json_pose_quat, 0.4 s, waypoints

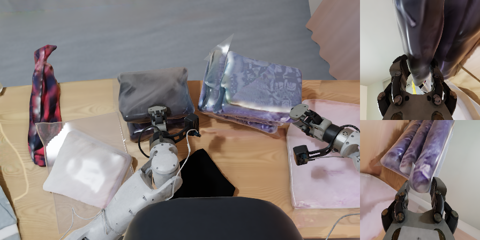R 449 -367 178, 64 60 -49, 35 34 87, 56. L 491 69 133, 86 10 -50, -50 -6 -86, 52. Camera 180 10 1051, 30 -1 -95, -4 -100 0
{"right": {"position": [0.449, -0.367, 0.178], "rotation": [0.201, 0.342, 0.792, 0.463], "gripper": 0.056}, "left": {"position": [0.491, 0.069, 0.133], "rotation": [0.372, -0.648, 0.576, -0.332], "gripper": 0.052}}

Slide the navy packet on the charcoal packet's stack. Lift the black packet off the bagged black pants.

{"right": {"position": [0.441, -0.374, 0.176], "rotation": [0.201, 0.343, 0.794, 0.461], "gripper": 0.016}, "left": {"position": [0.489, 0.075, 0.149], "rotation": [0.378, -0.625, 0.584, -0.355], "gripper": 0.012}}
